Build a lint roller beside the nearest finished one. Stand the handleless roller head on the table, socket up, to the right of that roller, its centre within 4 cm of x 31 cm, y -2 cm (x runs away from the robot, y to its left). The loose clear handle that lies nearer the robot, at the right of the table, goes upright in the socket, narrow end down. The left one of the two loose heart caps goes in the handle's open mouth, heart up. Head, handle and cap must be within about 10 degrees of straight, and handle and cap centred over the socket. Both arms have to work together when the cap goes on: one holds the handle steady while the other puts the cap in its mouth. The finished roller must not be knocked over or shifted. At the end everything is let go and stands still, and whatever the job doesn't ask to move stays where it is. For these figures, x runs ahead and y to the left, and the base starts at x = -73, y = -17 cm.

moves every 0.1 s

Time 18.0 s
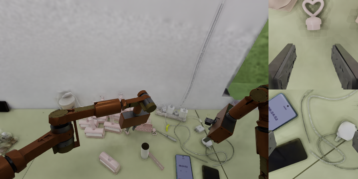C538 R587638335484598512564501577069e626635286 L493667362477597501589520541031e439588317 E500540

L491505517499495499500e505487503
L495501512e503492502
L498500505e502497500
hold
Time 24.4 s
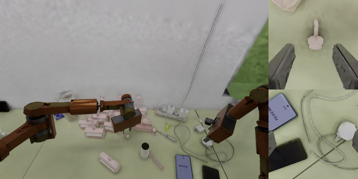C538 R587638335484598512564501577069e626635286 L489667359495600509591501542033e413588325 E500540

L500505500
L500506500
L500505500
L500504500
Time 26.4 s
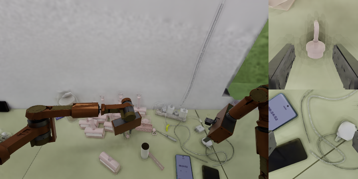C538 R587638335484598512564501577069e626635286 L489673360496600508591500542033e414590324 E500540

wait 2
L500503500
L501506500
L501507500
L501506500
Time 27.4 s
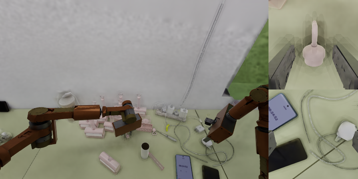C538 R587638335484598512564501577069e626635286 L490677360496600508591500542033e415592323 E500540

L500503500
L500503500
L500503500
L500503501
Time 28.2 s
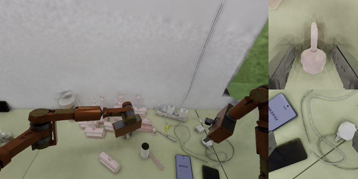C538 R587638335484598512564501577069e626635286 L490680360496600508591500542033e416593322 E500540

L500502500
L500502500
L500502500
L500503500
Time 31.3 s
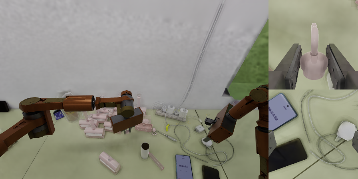C538 R587638335484598512564501577069e626635286 L490656352496600508591500541020e411584327 E500540

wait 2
L500501499500502500500e498503499
L498505495500506499500e494510497
L496509491502511498500e488519494
L495511487503515498500e484529490
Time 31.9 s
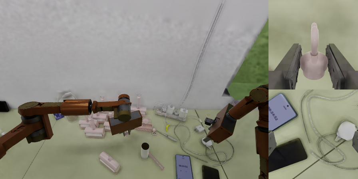C538 R587638335484598512564501577069e626635286 L490658349499599511595498530020e407590325 E500540

L493512485504518498500e481536485
L491510484506520496500e476541481
L487508485508520496500e471544476
L484503487510519496500e470545471
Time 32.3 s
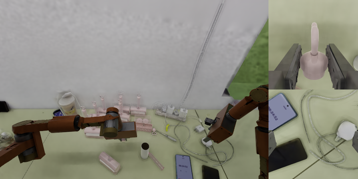C538 R587638335484598512564501577069e626635286 L485661343509597521600491500020e396607316 E500540

L479497490511518496500e467544466
L473492493513515496500e466542462
L467488496514512497500e465540458
L461483499515509499500e467534458
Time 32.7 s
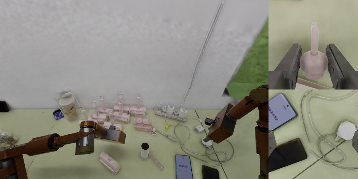C538 R587638335484598512564501577069e626635286 L473656341520591537596489475020e383624300 E500540

L457481499515506500500e468529458
L455480501514504501500e471524460
L455482500512502502500e475519463
L461484499510500503500e480514469
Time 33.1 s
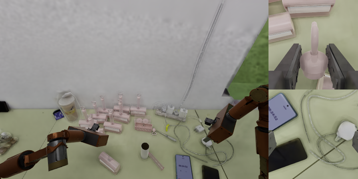C538 R587638335484598512564501577069e626635286 L455648341521582554595497468020e371633285 E500540

L469488499507499503500e486509478
L481493500504500502500e491505487
L493498500e496502494
L498500500
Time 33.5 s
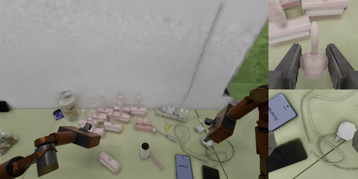C538 R587638335484598512564501577069e626635286 L448645341519579558595501469020e368635279 E500540

hold
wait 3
R495501502e498500501
R480505507502500500500e493502500
R461511511505501501500e487504499
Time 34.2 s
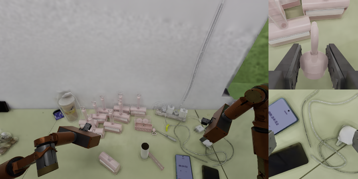C538 R581639337484598514565499576069e624636286 L448645341519579558595501468020e368635279 E500540

R442515513508501503500e481506497
R425517512509500505500e476507497
R411517507510499507500e473506498
R401516500511498508500e471506497
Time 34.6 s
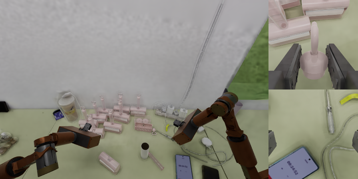C538 R547647341476593528566494575069e614639285 L448645341519579558595501468020e368635279 E500540

R396514490511497510500e469505497
R393512479510495512500e471505496
R397509469509494514500e472503496
R405506460507493514500e475503496
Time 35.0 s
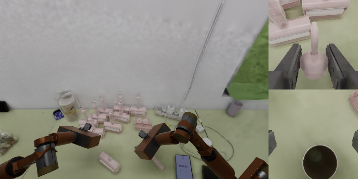C538 R503652331457581539562496578069e602640284 L448645341519579558595501468020e368635279 E500540

R418505456505493513500e477501497
R434503459504493511500e481501497
R452502466502494508500e485500498
R472500479501497505500e491500499
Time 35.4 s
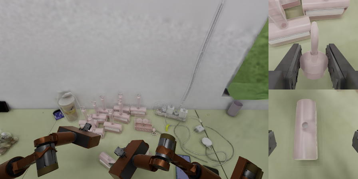C538 R477653315442572538555500584069e595641282 L448645341519579558595501468020e368635279 E500540

R490500492e497500500
R498500498
hold
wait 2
R498505502
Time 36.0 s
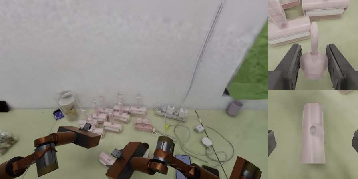C538 R476653314441571538555501584069e593641281 L448645341519579558595501468020e368635279 E500540

R495511503
R495512503e492511476
R495512503e490513470
R494513501
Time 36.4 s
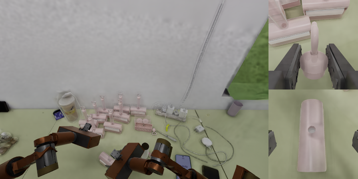C538 R474658315441572538555501584069e591644274 L448645341519579558595501468020e368635279 E500540

R496510501
R496509502e493506484
R495511503e491507480
R495513501
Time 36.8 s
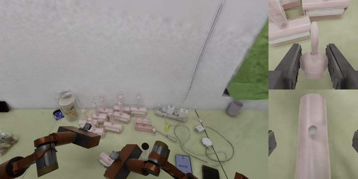C538 R472663316441572538555501584069e589646269 L448645341519579558595501468020e368635279 E500540

R495513502
R494512503
R496508502e493503489
R497508502e493503487
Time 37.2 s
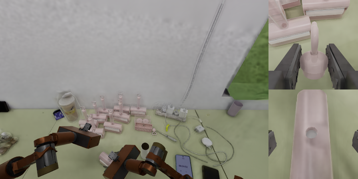C538 R470667318441571538555500584069e588647267 L448645341519579558595501468020e368635279 E500540

R495511502
R495511502
R496509502
R497506502
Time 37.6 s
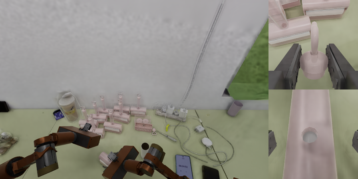C538 R468671319441571538555501583069e587647265 L448645341519579558595501468020e368635279 E500540

R497506502
R497507502e495501493
R498506501e495501492
R499503500500500500495
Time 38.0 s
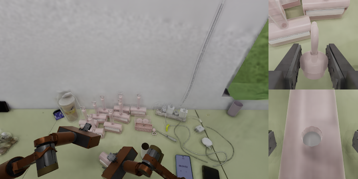C538 R467674319441572538555500584067e586647263 L448645341519579558595501468020e368635279 E500540

R499500500500500500495
R500500500500500500492
R500500500500500500492
R500500500500500500492
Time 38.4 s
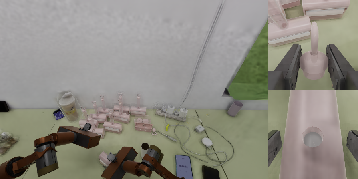C538 R467674319441571538555501584056e586647263 L448645341519579558595501468020e368635279 E500540

R500500500500500500492
R500500500500500500492
R500500500500500500492
R500500500500500500492
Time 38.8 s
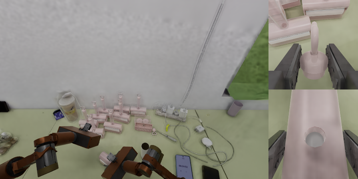C538 R467674319441571538555501584046e586647263 L448645341519579558595501468020e368635279 E500540

R500500500500500500492
R500500500500500500495
R500500500500500500495
R500485500500500500506
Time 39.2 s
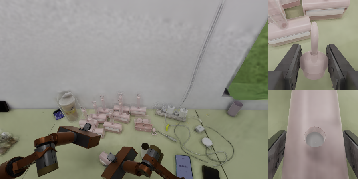C538 R467674319442572538555500584046e585647263 L448645341519579558595501468020e368635279 E500540

R500470500
R499479500
R499495500
hold
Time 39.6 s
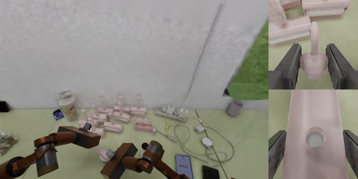C538 R467666320441571538555500583046e584646265 L448645341519579558595501468020e368635279 E500540

hold
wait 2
R500500506500497500500
R501500512500494500500
R501499514500493500500
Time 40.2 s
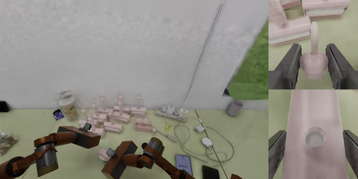C538 R467667322439572534550501587046e585645269 L448645341519579558595501468020e368635279 E500540

R501499514501492500500
R501499513501493500500e500497506
R501500513500494500500e497498502
R501500513499493500500
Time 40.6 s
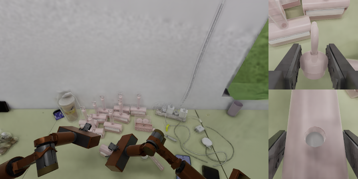C538 R467667327436572527540500592046e586644273 L448645341519579558595501468020e368635279 E500540

R502500514500493500500
R501499514500493500500e497495508
R500500512500493500500e493497503
R501500513500494500500
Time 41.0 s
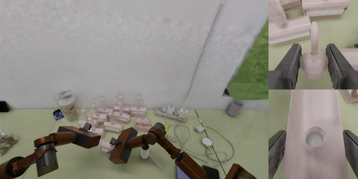C538 R468667333433572520529500596046e586641277 L448645341519579558595501468020e368635279 E500540

R501498513500493500500
R500498513500493500500
R501500514500493500500e491494506
R501499513500493500500e489496502
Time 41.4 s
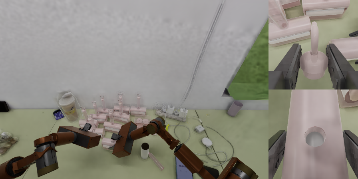C538 R469667339432572513519499598046e584638283 L448645341519579558595501468020e368635279 E500540

R501500512499493500500
R500499513500493500500
R501500514500493500500
R501500514500492500500e489491509
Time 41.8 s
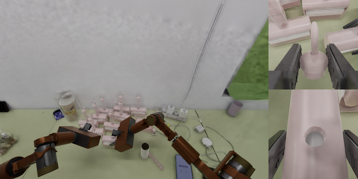C538 R469667345431572505507500600046e582635287 L448645341519579558595501468020e368635279 E500540

R501499511500494500500e487493503
R500505507499497500500
R500511506500497501500
R500512506500497500500
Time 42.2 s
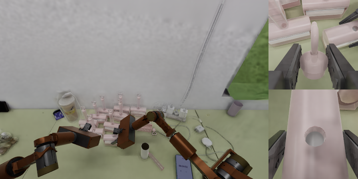C538 R470671348431572500501500600046e579633288 L448645341519579558595501468020e368635279 E500540

R500509505
R500509503e492501494
R500510500e492503491
R499506499500500501519
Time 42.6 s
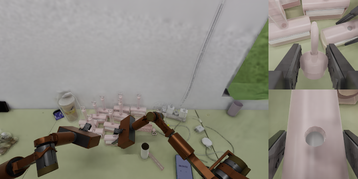C538 R470674349430572500500500600052e576632288 L448645341519579558595501468020e368635279 E500540

R500501500500499500519
R500500500500499500505
hold
hold
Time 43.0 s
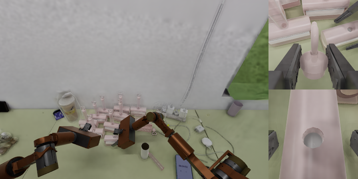C538 R469674349430572499499500600064e577633288 L448645341519579558595501468020e368635279 E500540

hold
R505478497
R509456493
R509453483500506499495
R508456474500511499495
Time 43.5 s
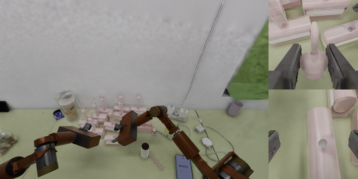C538 R473657344431572504506501600061e579634286 L448645341519579558595501468020e368635279 E500540

R508459470501511499492e497514475
R508462468500510499492e492511476
R507461466499510500492
R508459467500510499492
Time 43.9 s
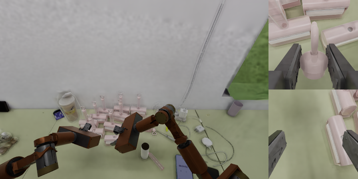C538 R476640330433573514523502597049e577638278 L448645341519579558595501468020e368635279 E500540

R504476481501506500494
R500496495
hold
hold
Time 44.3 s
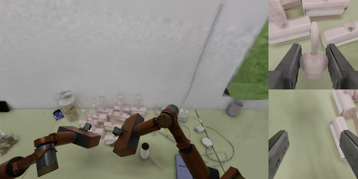C538 R476636326434573517525501597045e576639275 L448645341519579558595501468020e368635279 E500540

hold
R505503500500501500500e502502496
R517510498499506501500e507511481
R534520496498513501500e514520460
R551529493497518501500e520525442
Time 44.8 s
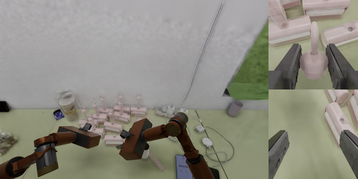C538 R487642326435572525538503592045e580644263 L448645341519579558595501468020e368635279 E500540

R566534490497522500500e524525429
R577533486498524498500e525520422
R582531482498524496500e524512422
R578525480498522495500e522505430
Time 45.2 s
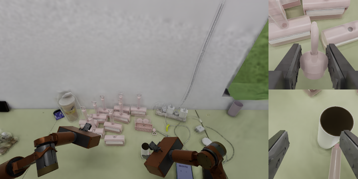C538 R519654320450575543568503573045e589652234 L448645341519579558595501468020e368635279 E500540

R564518481498517495500e517500445
R539511487499510497500e510499466
R515505495500504499500e504499486
R503502499
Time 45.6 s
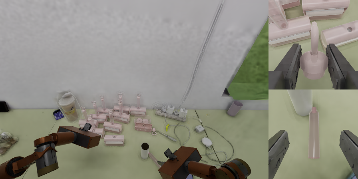C538 R533658317459577548577501564045e593652220 L448645341519579558595501468020e368635279 E500540

hold
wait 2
R498505502
R497510504
R496512505e514502508
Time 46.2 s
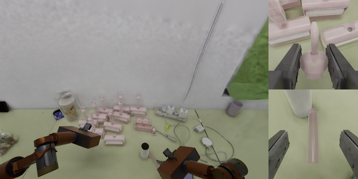C538 R532661318459577549577501563045e594652220 L448645341519579558595501468020e368635279 E500540

R496512505e516503511
R496512505
R497511505
R497511505499500500495
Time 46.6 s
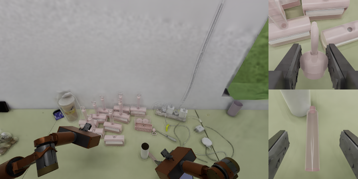C538 R531666320460577549577501563043e598652222 L448645341519579558595501468020e368635279 E500540

R496512505499501500495e508501507
R495511505e510501507
R497510505
R497509504
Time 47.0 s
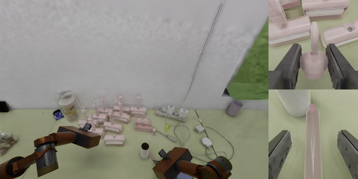C538 R529670322460578549578501563041e600653224 L448645341519579558595501468020e368635279 E500540

R497509503
R498507503
R498506503e506501505
R497506503e506501506
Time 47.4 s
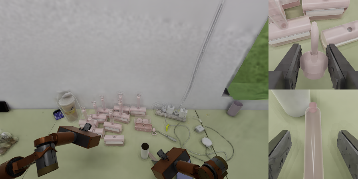C538 R528674323460578549578501563041e601653225 L448645341519579558595501468020e368635279 E500540

R498506503
R498505503
R498504502
R498503502
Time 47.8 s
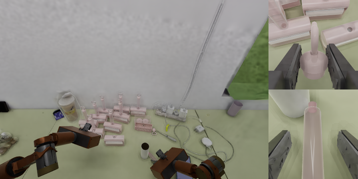C538 R527676325460578549578501563041e602653226 L448645341519579558595501468020e368635279 E500540

R499504502
R499504501
R499503501
R499502502e505500505
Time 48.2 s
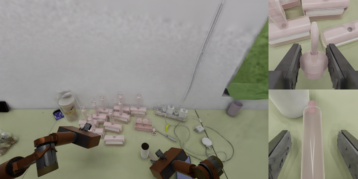C538 R527677325460578549578501563041e602653226 L448645341519579558595501468020e368635279 E500540

R499502501e505501505
R499502501
R499502501
R499502501
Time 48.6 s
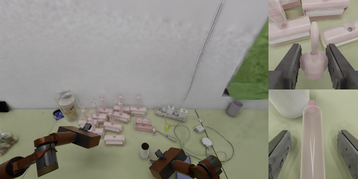C538 R526678326460578549578501563041e603653227 L448645341519579558595501468020e368635279 E500540

R499503501
R499503501
R499502501
R500502501
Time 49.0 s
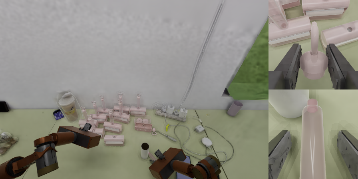C538 R526679326460578549578501563041e603653228 L448645341519579558595501468020e368635279 E500540

R500502501
R499502500
R499502500
hold
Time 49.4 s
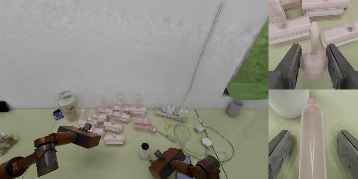C538 R526680326460578549578501563041e603653228 L448645341519579558595501468020e368635279 E500540

hold
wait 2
R500500500500500500495
R500500500500500500495
R500500500500500500492
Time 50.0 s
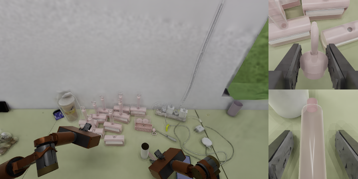C538 R526680326460578549578501563034e603653228 L448645341519579558595501468020e368635279 E500540

R500500500500500500492
R500500500500500500492
R500499500500500500492
R500500500500500500492
